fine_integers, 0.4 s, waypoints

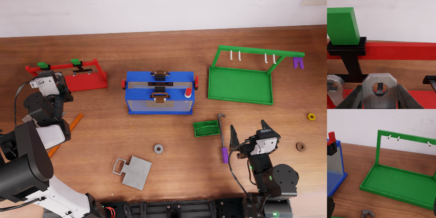R 243 -237 167, 99 9 -12, 11 -99 10, 91. L 463 403 114, 97 12 -22, 13 -99 0, 32. Camera 72 27 797, 35 -1 -94, -4 -100 0
24270,-23744,16720,23365,2304,20784,9120,46342,40262,11370,-23854,-1497,-19121,3170

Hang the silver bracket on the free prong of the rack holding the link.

24271,-23746,16720,23351,2299,20795,9120,46714,40470,11499,-24264,-1040,-19119,0
